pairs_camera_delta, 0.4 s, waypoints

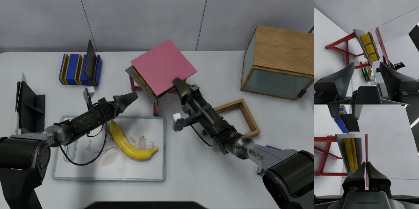R 60 -64 895, -57 -73 38, -3 -44 -90, 5. L -83 -18 942, 81 -45 37, 33 -17 -93, 68. Camera 999, -2 -41 -91

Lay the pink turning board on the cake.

R: position x=-11 y=+0 z=-11 rotation rx=+1.7 ry=-1.3 rz=-0.9 grip=-5 | L: position x=-7 y=-18 z=+0 rotation rx=-8.5 ry=+7.2 rz=-5.4 grip=+1
